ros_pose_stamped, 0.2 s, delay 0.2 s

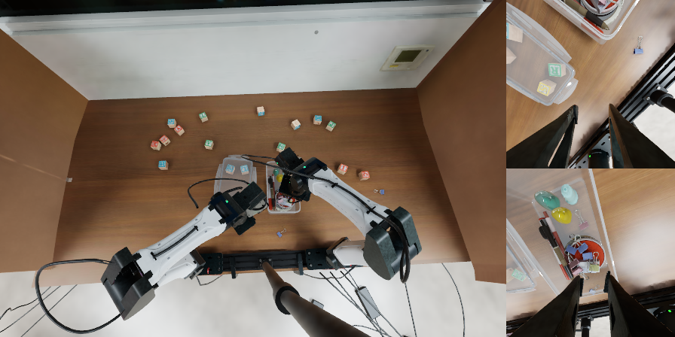R 225 -112 110, 4 3 -100, -36 -93 -4, 28. L 139 67 127, 7 -11 -99, -84 -55 0, 38. Camera 15 41 918, 36 -2 -93, -5 -100 0
right_pose: {position: {x: 0.2249, y: -0.1115, z: 0.1098}, orientation: {x: -0.982, y: 0.186, z: -0.015, w: 0.016}}
right_gripper: {position: 0.0281}
left_pose: {position: {x: 0.1387, y: 0.0673, z: 0.1273}, orientation: {x: 0.878, y: -0.474, z: 0.058, w: 0.033}}
left_gripper: {position: 0.0382}

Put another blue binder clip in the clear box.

right_pose: {position: {x: 0.2323, y: -0.1486, z: 0.1539}, orientation: {x: -0.967, y: 0.251, z: -0.022, w: 0.031}}
right_gripper: {position: 0.0567}
left_pose: {position: {x: 0.1389, y: 0.0671, z: 0.1276}, orientation: {x: 0.878, y: -0.474, z: 0.058, w: 0.032}}
left_gripper: {position: 0.0383}
